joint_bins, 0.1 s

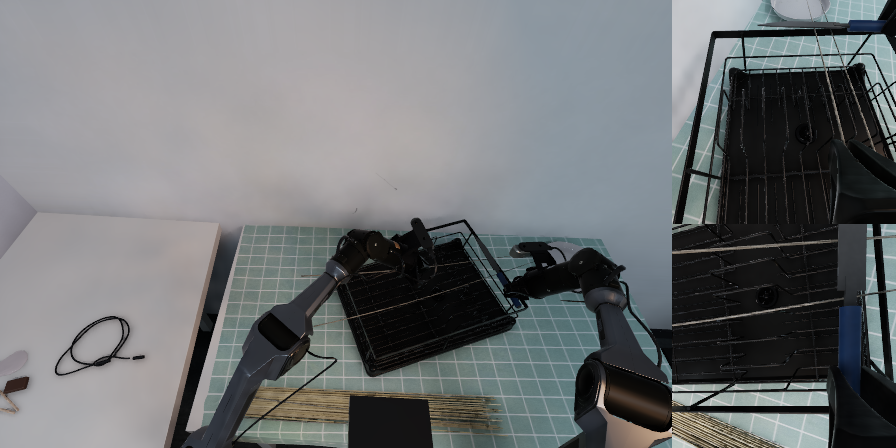R joints -17 102 -81 23 67 -40, 384 -351 166, 26 28 -92, 25 -94 -22, 15. L joints -35 134 -134 -33 56 47, 429 -140 186, 20 -72 -67, -96 -28 1, 3. Camera -50 53 925, 63 4 -77, 6 -100 0

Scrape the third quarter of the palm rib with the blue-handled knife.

128 128 128 128 128 128 0 128 128 128 128 128 128 1
